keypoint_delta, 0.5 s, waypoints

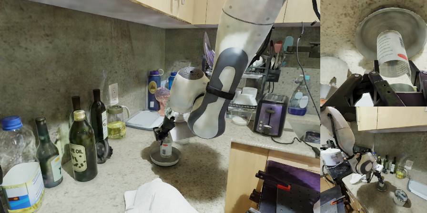R 32 382 706, -17 88 44, -91 2 -40, 47. Camera 471, 1 31 95, 100 -2 0

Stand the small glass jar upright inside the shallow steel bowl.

R499512502462501484534499516
